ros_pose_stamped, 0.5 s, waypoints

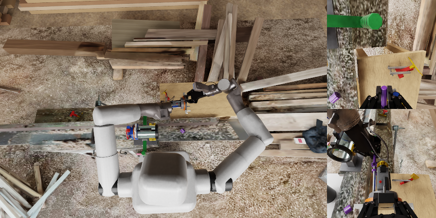R 477 -156 283, -4 80 -60, 100 4 0, 26. L 442 4 211, 35 5 -93, 93 5 36, 12. Camera 55 -8 1349, 32 0 -95, -3 -100 -1
right_pose: {position: {x: 0.4769, y: -0.1564, z: 0.2833}, orientation: {x: -0.620, y: -0.646, z: -0.306, w: 0.323}}
right_gripper: {position: 0.0260}
left_pose: {position: {x: 0.4424, y: 0.0041, z: 0.2114}, orientation: {x: 0.675, y: 0.715, z: 0.144, w: 0.112}}
left_gripper: {position: 0.0116}

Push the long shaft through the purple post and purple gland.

right_pose: {position: {x: 0.4768, y: -0.1564, z: 0.2831}, orientation: {x: -0.620, y: -0.646, z: -0.306, w: 0.323}}
right_gripper: {position: 0.0000}
left_pose: {position: {x: 0.4426, y: 0.0019, z: 0.2112}, orientation: {x: 0.674, y: 0.716, z: 0.145, w: 0.110}}
left_gripper: {position: 0.0096}
